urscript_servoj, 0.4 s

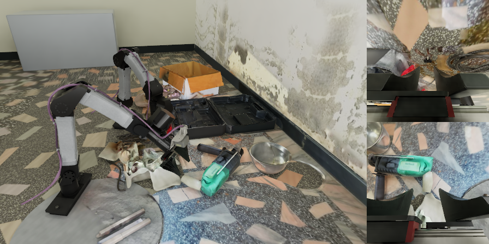R joints 24 97 56 0 29 35, 423 -196 111, 80 -19 -57, -34 -93 -17, 75. L joints -37 99 61 -46 0 38, 243 153 41, 8 -6 -100, -96 -26 -6, 40. Camera 523 -958 729, -12 87 -48, 99 13 0
servoj([0.4141, 1.6893, 0.9777, 0.0015, 0.5148, 0.6089]) # right
rq_move(34) # right
servoj([-0.6462, 1.7365, 1.0625, -0.7996, 0.0010, 0.6621]) # left
rq_move(138) # left

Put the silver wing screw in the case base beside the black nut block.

rq_move(32) # right
servoj([-0.6423, 1.8326, 1.0846, -0.8018, 0.0009, 0.6659]) # left
rq_move(137) # left
